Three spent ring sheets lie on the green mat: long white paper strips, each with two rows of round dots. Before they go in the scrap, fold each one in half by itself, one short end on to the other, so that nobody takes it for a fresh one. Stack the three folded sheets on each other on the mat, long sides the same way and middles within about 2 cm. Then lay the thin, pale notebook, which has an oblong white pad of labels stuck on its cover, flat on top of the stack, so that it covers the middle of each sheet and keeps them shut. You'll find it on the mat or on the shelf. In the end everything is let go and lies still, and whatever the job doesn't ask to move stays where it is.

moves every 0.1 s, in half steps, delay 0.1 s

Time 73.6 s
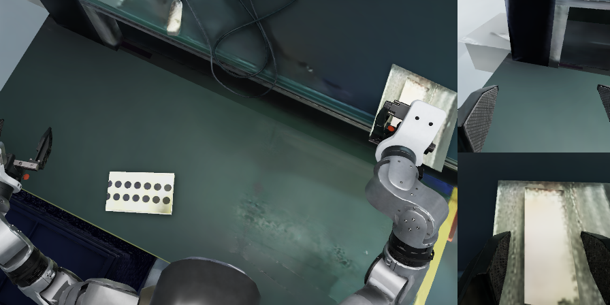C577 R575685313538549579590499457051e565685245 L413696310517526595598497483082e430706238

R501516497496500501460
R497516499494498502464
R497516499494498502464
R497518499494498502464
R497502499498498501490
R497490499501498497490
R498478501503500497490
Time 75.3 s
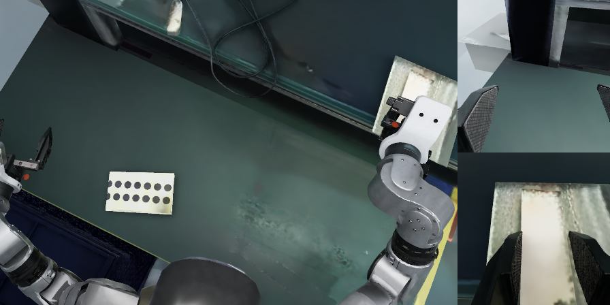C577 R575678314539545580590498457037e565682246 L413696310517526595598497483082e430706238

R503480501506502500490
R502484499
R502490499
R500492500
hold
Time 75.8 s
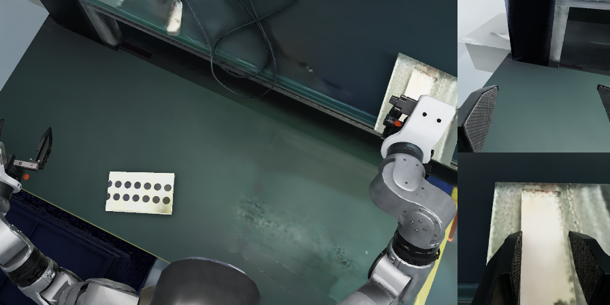C577 R575676314540543581590499457037e565681247 L413696310517526595598497483082e430706238

hold
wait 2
R489500506502496499490e499500503
R458494519504484499490e495498508
R409488537506466498490e488494519
R358482549508446497490e479490531
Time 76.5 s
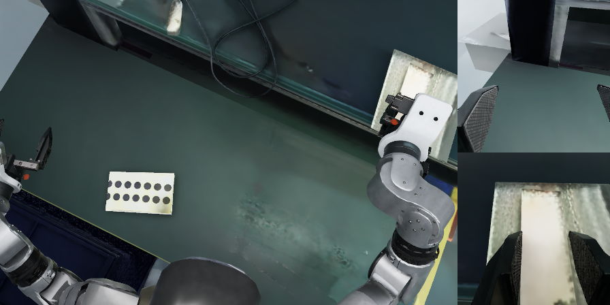C577 R571674315535541584592500462037e564681248 L413696310517526595598497483082e430706238

R311480549510430498490e473486537
R277480536511418496490e468484541
R252484513512408491490e463480543
R240492481509402488490e458476543
R243504448507400485490e457472541
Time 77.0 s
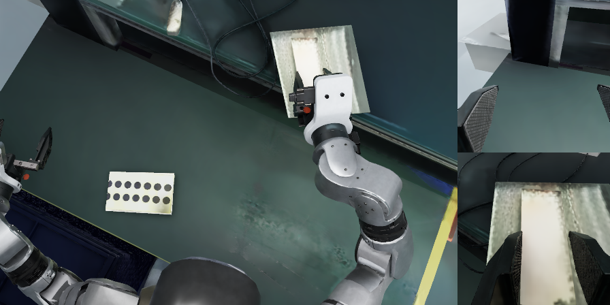C577 R526668323483533593598498519037e558676256 L413696310517526595598497483082e430706238

R260518419503402484490e455470535
R289532400500408481490e456472531
R326540391497418480490e458474526
R367544397498432482490e464478519
R408538416497448486490e473484514
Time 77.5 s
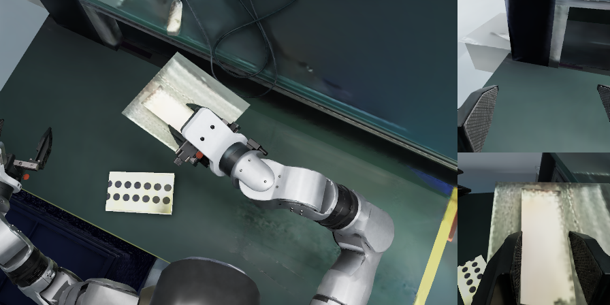C577 R479672304430537561561487578037e549670263 L413696310517526595598497483082e430706238

R446526445497468492490e482490509
R474510475499486496490e491496503
R489500493
R494496500
R497496503
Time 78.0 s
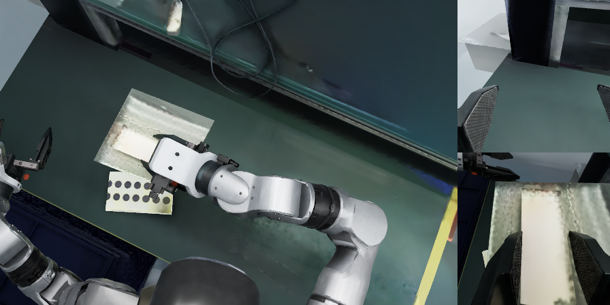C577 R470676294422542546544484588037e546668265 L413696310517526595598497483082e430706238

R497496503
R497496503
R499496503
R501496502
R501496502
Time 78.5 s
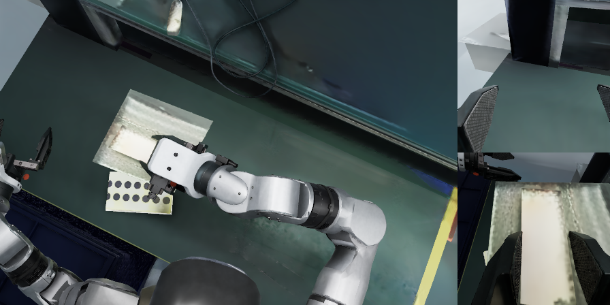C577 R469676294422542546544485589037e546668265 L413696310517526595598497483082e430706238

hold
hold
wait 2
R497508503498500501490e500506500
R489528510492500503490e496516501
R478558521485498505490e490530502
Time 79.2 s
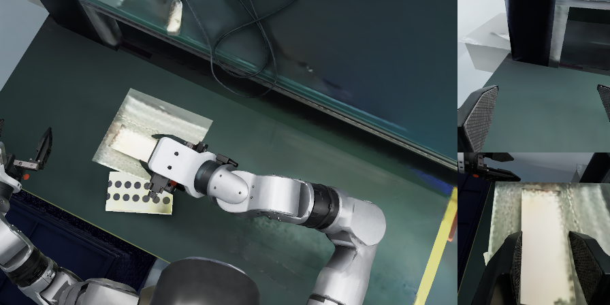C577 R469677294421542546544486589037e545669265 L413696310517526595598497483082e430706238

R469594526481496505490e484546502
R463622522482494504490e478556497
R460642508485488501490e475562494
R460652483490478497490e473564489
R462654459498470494490e471562485
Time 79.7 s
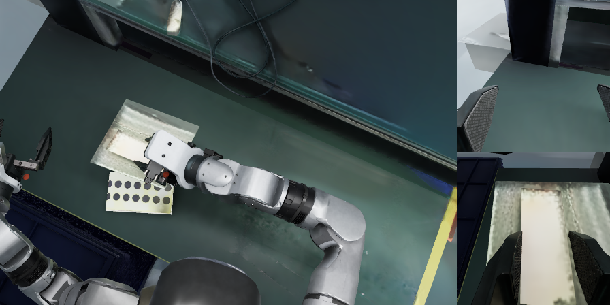C577 R462700297418545536541502591037e541679264 L413696310517526595598497483082e430706238

R466646436501462491490e472556482
R471626421505458492490e475548484
R478598421504460492490e479536484
R487562441504472494490e488522490
R492530465503484497490e492510495
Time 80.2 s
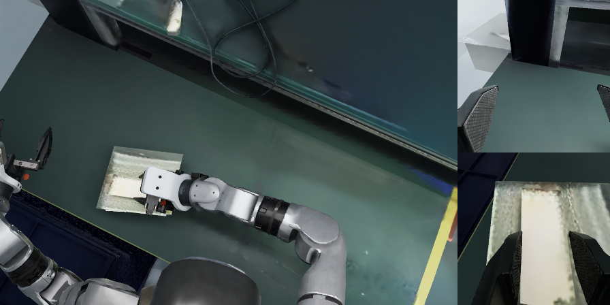C577 R456727285414549516518501598037e536690261 L413696310517526595598497483082e430706238

R495510481502492499490
R495502485500494500490
R495500487
R496500489
R496500489
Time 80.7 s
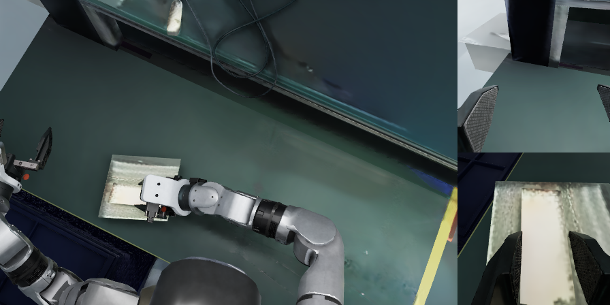C577 R456730283414550513515499599037e536691260 L413696310517526595598497483082e430706238

R497500491
R497498492
R497498497
hold
hold
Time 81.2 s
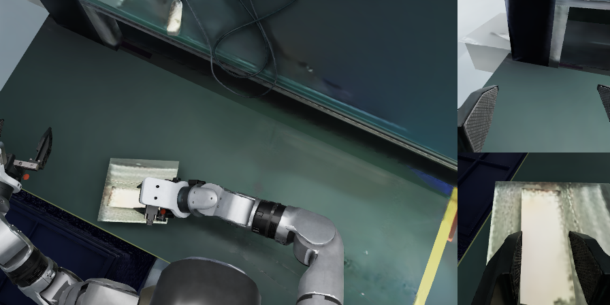C577 R455730282414550511513500599037e536692260 L413696310517526595598497483082e430706238

hold
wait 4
R500512500
R500524500
R500534500
R501534497
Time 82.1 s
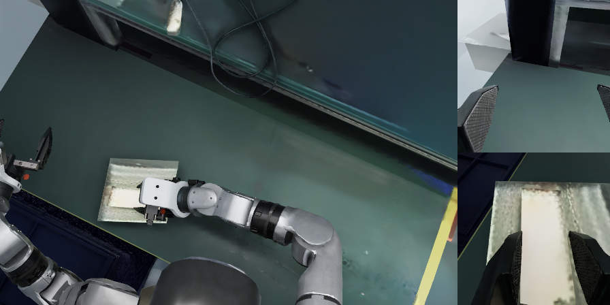C577 R455732282414550511513499599037e535692260 L413696310517526595598497483082e430706238

R502526499
R501518497
R501516497
R501516496
R501512497498500501519
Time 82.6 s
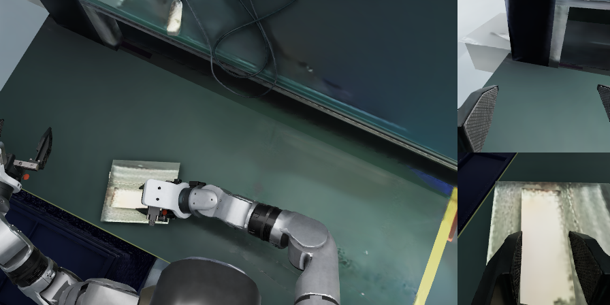C577 R455736282414550512513499599037e533694259 L413696310517526595598497483082e430706238

R501508497498500501519
R502506495497500499516
R502508493
R502508493
R502508495
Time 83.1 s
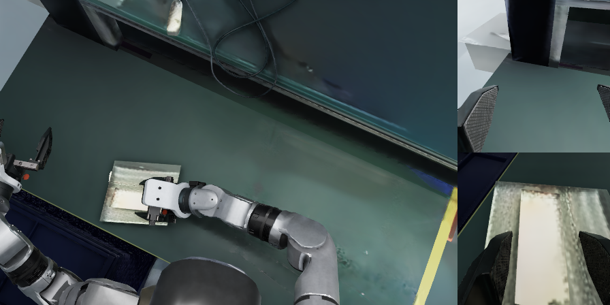C577 R455736282413549512513499599054e533695258 L413696310517526595598497483082e430706238

R502508495
R501494497
R501480497
R502468499
R499468503
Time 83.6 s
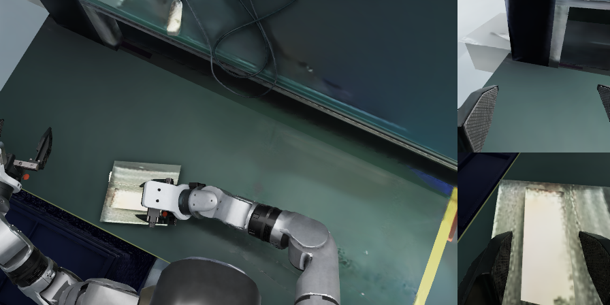C577 R455736281414551510512500599054e534694259 L413696310517526595598497483082e430706238

R503468503
R510468503
R514462503
R513460502
R513460500
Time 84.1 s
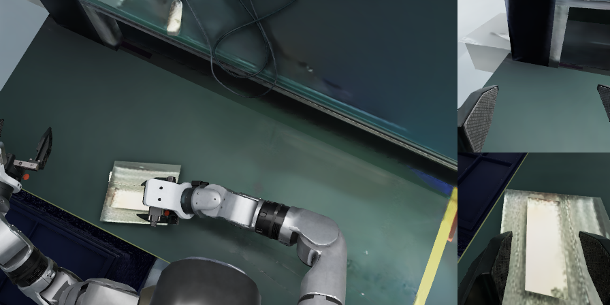C577 R457730281414551510512500599054e537691260 L413696310517526595598497483082e430706238

R509468501
R507468502
R510466505
R515462505
R514460503
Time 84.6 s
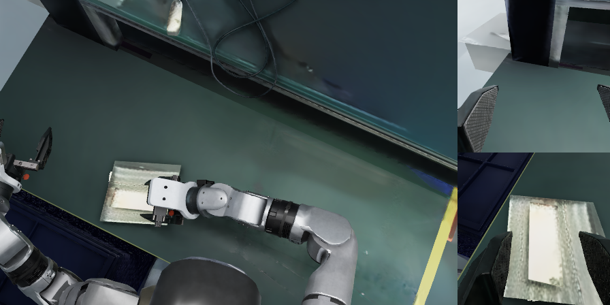C577 R460724280414551510512500599054e541688261 L413696310517526595598497483082e430706238

R513460502
R510468503
R503478503
R499486504
R499488509
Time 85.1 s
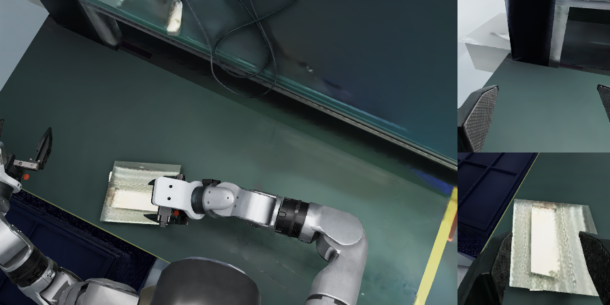C577 R462720280414550510511501599054e544685261 L413696310517526595598497483082e430706238

R499490509
R501490508
R500494506
R499494504
R499496503
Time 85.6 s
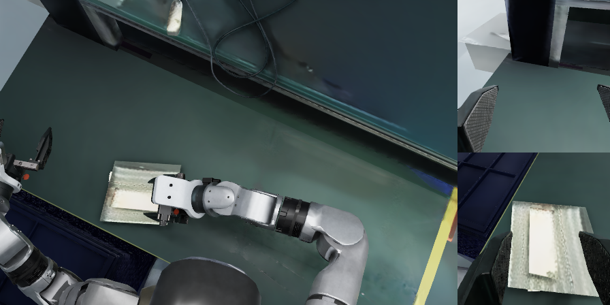C577 R462719280414550510512500599054e544685261 L413696310517526595598497483082e430706238

hold
hold
hold
hold
hold
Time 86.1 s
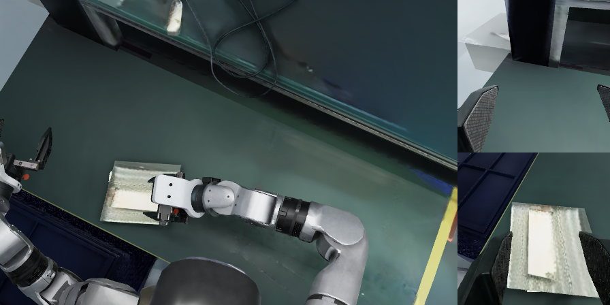C577 R462719281414550511512500599054e544685261 L413696310517526595598497483082e430706238

hold
hold
hold
hold
hold
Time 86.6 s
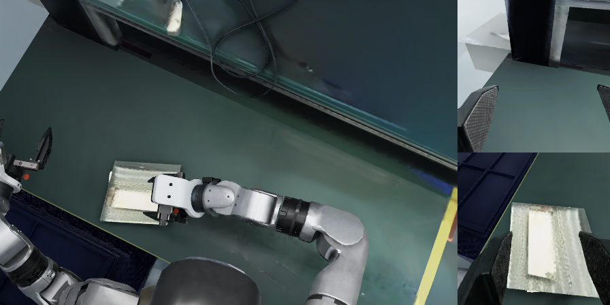C577 R462718281414550511512500599054e544685261 L413696310517526595598497483082e430706238

hold
hold
hold
hold
hold
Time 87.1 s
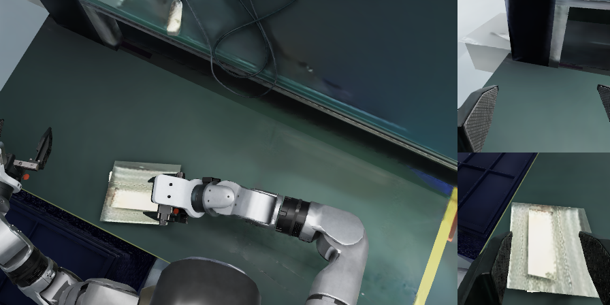C577 R462718281414550511512500599054e544685261 L413696310517526595598497483082e430706238

done
